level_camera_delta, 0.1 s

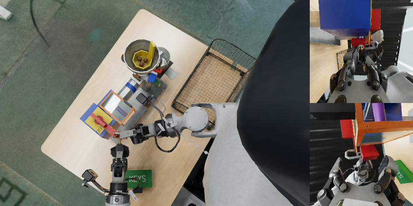R -101 853 61, -96 21 -19, 20 98 4, 109. L -118 867 24, 0 2 100, 1 -100 2, 7. Camera 1107, 0 98 20, 100 0 0

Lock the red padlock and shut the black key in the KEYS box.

R493502499500500500499 L500500500500500500493
